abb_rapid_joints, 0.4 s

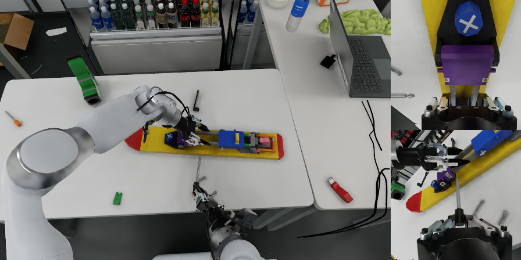R joints -62 62 -22 126 75 2 59, 397 26 69, 75 36 -55, -14 -73 -66, 16. L joints 150 73 -77 -56 102 7 -52, 581 -22 48, -6 -71 -71, 100 -9 0, 48. Camera 168 37 896, 47 -1 -88, -3 -100 0
T_ROB_R: MoveAbsJ [-62.0,62.3,-22.1,126.2,74.6,2.1,58.6], vmax, fine, tool0;
T_ROB_R: g_MoveTo 16.4;
T_ROB_L: MoveAbsJ [150.0,72.8,-76.7,-56.1,101.7,6.8,-51.6], vmax, fine, tool0;
T_ROB_L: g_MoveTo 48.0;

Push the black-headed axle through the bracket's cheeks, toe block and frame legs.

T_ROB_R: MoveAbsJ [-60.5,66.4,-25.2,120.3,72.5,2.8,54.1], vmax, fine, tool0;
T_ROB_R: g_MoveTo 0.3;
T_ROB_L: g_MoveTo 33.6;
